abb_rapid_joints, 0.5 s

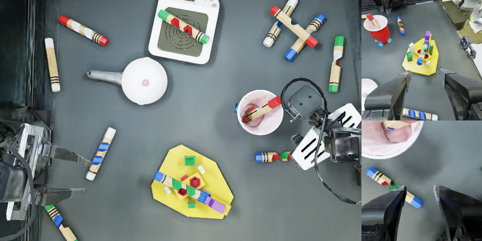R joints -1 -24 52 -13 51 56, 35 -233 96, 18 19 -97, 66 -75 -2, 37. L joints -12 -55 53 3 32 -4, -51 202 267, -16 -85 -51, -98 19 0, 37. Camera 7 -5 863, 7 6 -100, 0 -100 -6
T_ROB_R: MoveAbsJ [-1.4,-24.0,52.2,-12.8,50.6,55.9], vmax, fine, tool0;
T_ROB_R: g_MoveTo 37.3;
T_ROB_L: MoveAbsJ [-11.9,-54.6,53.0,3.2,31.9,-4.0], vmax, fine, tool0;
T_ROB_L: g_MoveTo 37.3;

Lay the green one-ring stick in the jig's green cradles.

T_ROB_R: MoveAbsJ [-21.3,-26.5,55.8,-4.6,54.0,52.4], vmax, fine, tool0;
T_ROB_R: g_MoveTo 38.0;
T_ROB_L: MoveAbsJ [-11.8,-53.5,53.5,3.4,31.3,-4.0], vmax, fine, tool0;
T_ROB_L: g_MoveTo 38.0;
